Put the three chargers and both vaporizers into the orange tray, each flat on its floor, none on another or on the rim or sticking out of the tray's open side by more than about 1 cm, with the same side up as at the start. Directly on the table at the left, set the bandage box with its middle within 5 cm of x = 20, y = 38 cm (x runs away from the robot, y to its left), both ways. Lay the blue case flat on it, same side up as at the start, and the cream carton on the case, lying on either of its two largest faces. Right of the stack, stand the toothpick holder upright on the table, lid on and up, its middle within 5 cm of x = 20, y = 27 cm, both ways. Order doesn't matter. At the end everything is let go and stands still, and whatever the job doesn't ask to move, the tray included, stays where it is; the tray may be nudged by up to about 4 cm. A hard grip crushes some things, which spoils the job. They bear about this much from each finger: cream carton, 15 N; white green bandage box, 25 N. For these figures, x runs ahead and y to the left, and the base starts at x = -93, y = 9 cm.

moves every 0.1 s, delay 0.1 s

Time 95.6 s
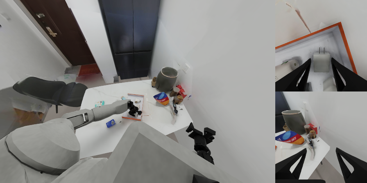C555 R610647278549534580586499449089e524638144 L495722324529594484450500414059e398627275 E531555

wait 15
L500498500
L500498500
hold
L500498500
hold
hold
hold
hold
L500495500
L500492500
L499480499
L500468499
L492459499501497500520
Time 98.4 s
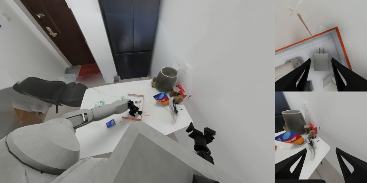C555 R610647278549534580586499449089e524638144 L496717324529594483449500414060e396625275 E531555

L486457496501494501520
L474471488500491502511
L474487487499491502500
L471494482499490502500
L475494486499491502500
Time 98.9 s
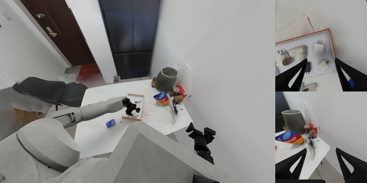C555 R610647278549534580586499449089e524638144 L486702322529595490463502407079e383616272 E531555

L473496483499490502500
L467500484500487503500
L450500479500480504500
L436502467498474505500
L422503461498468506500e464472422
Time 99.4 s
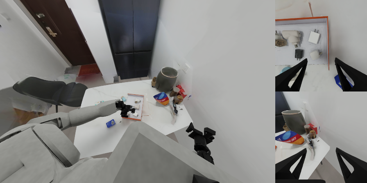C555 R610647278549534580586499449089e524638144 L474700318529596497482502402079e375611262 E531555

L408502457498461507500e466470402
L394501453498455508500e471469382
L382503446497450508500e479468367
L369505443496445510500e489468354
L370508445496447510500e498472357
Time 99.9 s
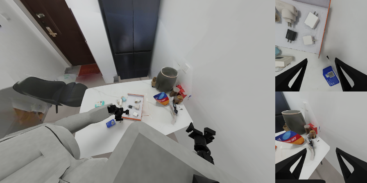C555 R610647278549534580586499449089e524638144 L459701312527596503508501400079e369608244 E531555

L373512446496449511500e507476364
L389514451496457510500e512481383
L409515456496466509500e515487405
L432512464496476507500e513489430
L457508473497485504500e510492456
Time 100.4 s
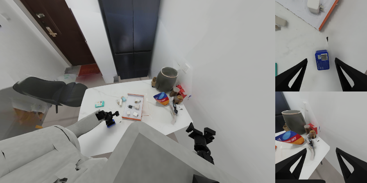C555 R610647278549534580586499449089e524638144 L434704303518598510545501411079e370605216 E531555

L483504484498493501500e505495480
L499500494
L501498501
L501497502
L501497502
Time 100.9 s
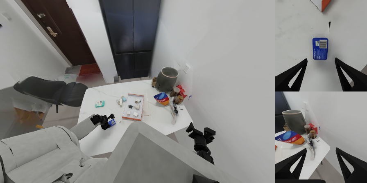C555 R610647278549534580586499449089e524638144 L425707296514599509554500416079e372604206 E531555

L501497502
L501498502
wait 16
L500502500
L501506501
L503514503501501500500
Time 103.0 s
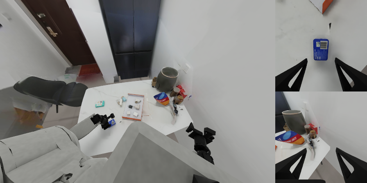C555 R610647278549534580586499449089e524638144 L426707297515598510554500416079e373605206 E531555

L504522503e515517499
L504524503e518519498
L506522504
L506518502
L503515502
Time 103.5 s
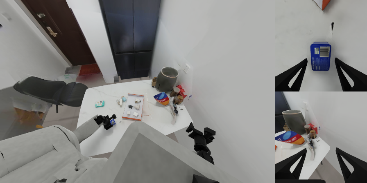C555 R610647278549534580586499449089e524638144 L428717298515598510553500415079e378611207 E531555

L501509503e512509497
L500506502e512508495
L503503499
L501501499
hold
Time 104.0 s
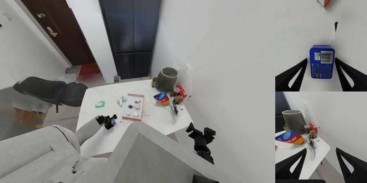C555 R610647278549534580586499449089e524638144 L428721299515598511553501415079e382615207 E531555

hold
hold
hold
L500499499500501500494
L500499499500501500494
L500499499500501501489
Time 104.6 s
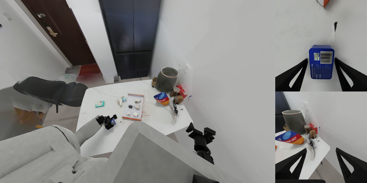C555 R610647278549534580586499449089e524638144 L428721299515598511553501415075e382615207 E531555

L500499499500500501489
L500498500500500500489
L500498500500500500489
L500498500500500500489
L500498500500500500489
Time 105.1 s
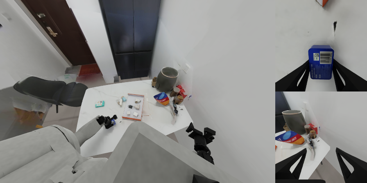C555 R610647278549534580586499449089e524638144 L428722299515598511552501415056e382615207 E531555

L500498500500500500494
L500499500500500500494
L500496501500500500494
L500493500500500500505
L499484499
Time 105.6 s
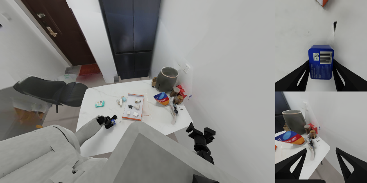C555 R610647278549534580586499449089e524638144 L428721299515598510553501415056e381614206 E531555

L500475500
L497466503e495489490
L495461504500501500500e495489491
L487465517501503500500
L482474522499505500500
